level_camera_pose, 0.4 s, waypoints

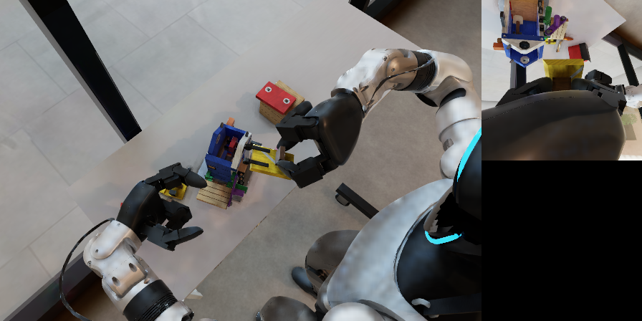R 64 437 206, -69 72 2, -14 -11 -98, 22, tips -20 73 128, -21 102 123, -51 43 53. L -64 454 134, 96 -27 -4, 5 5 100, 62, tips 22 41 129, 20 108 127, 47 33 51. Camera 719, 0 91 41, 100 0 0
R516609301431572502486489402022t500500500i500500500m500500500 L484614283596473496505505600062t500500500i500500500m500500500

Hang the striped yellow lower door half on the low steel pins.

R513616296431572500494495400002 L497612296597475495507505600060t500501500
